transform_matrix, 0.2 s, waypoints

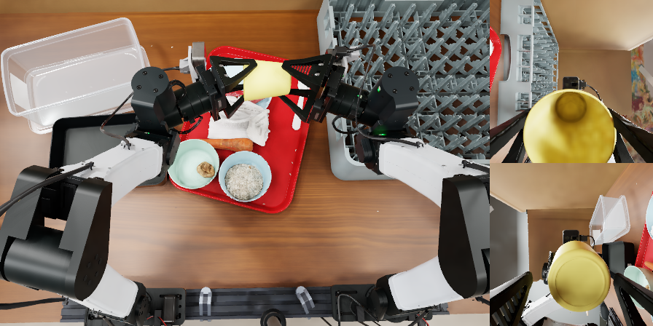R 397 -54 244, 39 92 0, -2 1 -100, 87. L 408 14 238, 43 -90 -2, 2 -1 100, 75. Camera 66 30 789, 30 -1 -95, -2 -100 0
right matrix: 0.922 -0.023 0.388 0.397 -0.388 0.005 0.922 -0.054 -0.023 -1.000 -0.004 0.244; gripper: 0.087
left matrix: 0.904 0.018 0.427 0.408 0.427 -0.012 -0.904 0.014 -0.012 1.000 -0.019 0.238; gripper: 0.075

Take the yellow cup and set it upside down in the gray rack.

right matrix: 0.912 -0.022 0.411 0.399 -0.411 0.004 0.912 -0.055 -0.022 -1.000 -0.006 0.241; gripper: 0.075
left matrix: 0.904 0.020 0.427 0.408 0.427 -0.011 -0.904 0.014 -0.013 1.000 -0.019 0.238; gripper: 0.068
